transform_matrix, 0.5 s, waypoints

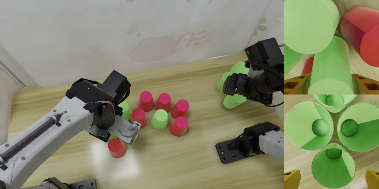R 163 -322 109, 22 -11 -97, -50 -87 -2, 77. L 169 124 84, 0 0 -100, -77 64 0, 45. Camera -5 61 713, 37 -10 -92, -25 -97 0
right matrix: 0.839 -0.498 0.220 0.163 -0.487 -0.867 -0.106 -0.322 0.244 -0.018 -0.970 0.109; gripper: 0.077
left matrix: -0.644 -0.765 0.002 0.169 -0.765 0.644 0.000 0.124 -0.001 -0.001 -1.000 0.084; gripper: 0.045

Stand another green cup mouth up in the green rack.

right matrix: 0.861 -0.162 0.482 0.173 -0.297 -0.929 0.218 -0.257 0.413 -0.331 -0.849 0.151; gripper: 0.078
left matrix: -0.469 -0.882 0.039 0.164 -0.865 0.450 -0.224 0.129 0.180 -0.139 -0.974 0.172; gripper: 0.035
